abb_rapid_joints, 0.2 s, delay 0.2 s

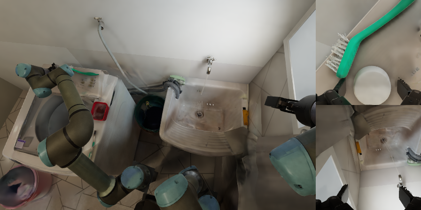R joints 47 -104 51 -58 -71 -39, 387 -264 1038, 46 3 -89, -1 100 3, 87. L joints 144 -54 59 -113 -107 271, 430 898 608, 40 6 -91, -57 -77 -30, 87. Camera 98 -8 1525, 34 22 -92, 33 -94 -10
T_ROB_R: MoveAbsJ [47.3,-103.6,50.8,-57.9,-70.7,-38.6], vmax, fine, tool0;
T_ROB_R: g_MoveTo 87.0;
T_ROB_L: MoveAbsJ [144.0,-54.3,59.4,-113.2,-106.9,271.2], vmax, fine, tool0;
T_ROB_L: g_MoveTo 87.1;

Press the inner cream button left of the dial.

T_ROB_R: g_MoveTo 87.6;
T_ROB_L: MoveAbsJ [144.3,-55.0,59.0,-112.0,-107.0,271.5], vmax, fine, tool0;
T_ROB_L: g_MoveTo 87.6;
